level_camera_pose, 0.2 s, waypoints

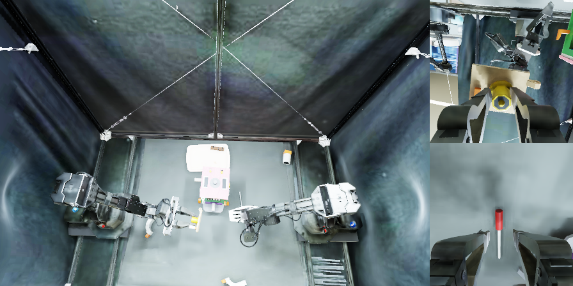R 153 1203 239, -3 97 24, -100 -1 -9, 30. L -61 1063 174, 98 0 -18, 18 10 98, 21. Camera 1254, 2 90 44, 100 -2 0
R538801310497597524400499491030 L485766293598500482518510598021

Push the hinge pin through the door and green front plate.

R540802308499598520400501493030 L484776297599499483517515597000
